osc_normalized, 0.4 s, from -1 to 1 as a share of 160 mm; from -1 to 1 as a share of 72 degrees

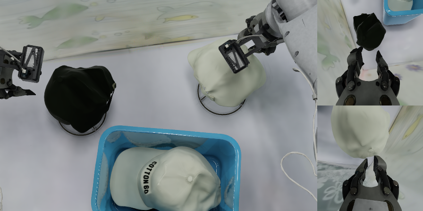R 595 -232 235, 8 21 -97, 90 40 16, 17. L 548 274 293, -4 -53 -85, -96 25 -12, 36. Camera 193 41 1269, 26 -4 -96, -14 -99 0

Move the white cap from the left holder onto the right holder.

[-0.003, -0.001, 0.002, 0.000, -0.004, -0.001, 0.40, 0.000, 0.000, 0.000, 0.000, 0.000, 0.000, 0.40]
